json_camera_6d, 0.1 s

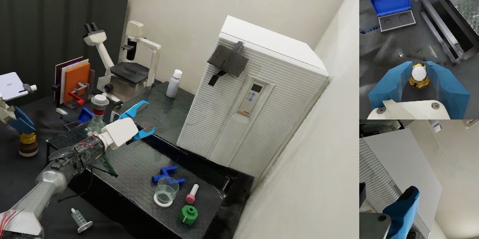R -106 -3 802, 54 -34 77, -51 -86 -2, 60. L -551 30 931, 28 56 78, 55 57 -60, 22. Camera 786, 29 -81 -51
{"right": {"position": [-0.106, -0.003, 0.802], "rotation": [-0.670, 0.386, 0.634, -0.513, -0.858, -0.020], "gripper": 0.060}, "left": {"position": [-0.551, 0.030, 0.931], "rotation": [0.786, -0.601, 0.148, 0.553, 0.574, -0.604], "gripper": 0.022}}

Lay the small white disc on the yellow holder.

{"right": {"position": [-0.106, -0.003, 0.802], "rotation": [-0.672, 0.386, 0.632, -0.513, -0.858, -0.021], "gripper": 0.061}, "left": {"position": [-0.553, 0.034, 0.934], "rotation": [0.783, -0.604, 0.151, 0.559, 0.574, -0.599], "gripper": 0.000}}
